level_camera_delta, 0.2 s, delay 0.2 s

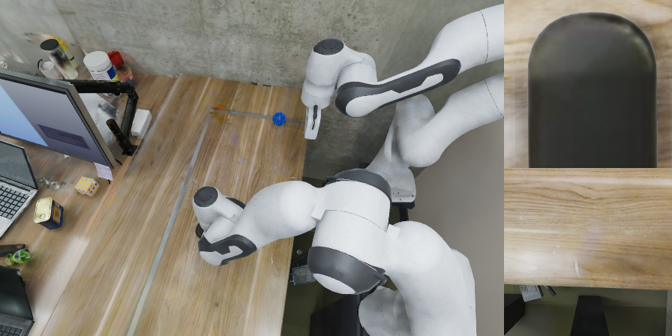R 192 699 616, 1 100 -1, 17 0 98, 78. L -125 970 344, 0 100 0, 26 0 96, 78. Camera 1016, 0 84 54, 100 0 0

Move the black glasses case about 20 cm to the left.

L496521503500500500500
